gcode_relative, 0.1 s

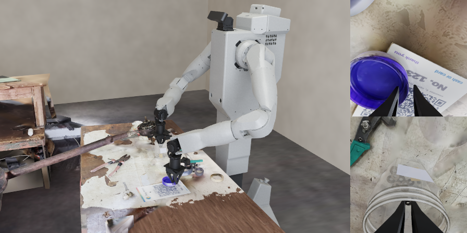R 452 -96 72, 1 0 -100, 98 21 0, 9. L 489 258 25, 1 0 -100, -50 86 -1, 20. Camera 1023 1692 948, -33 -88 -34, -94 35 0

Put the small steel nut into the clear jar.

T1 G91 G1 X0.0 Y0.0 Z0.0 A0.0 B0.0 C0.0 S4.4
T2 G91 G1 X-0.1 Y-0.3 Z-0.3 A0.0 B0.0 C0.0 S17.0
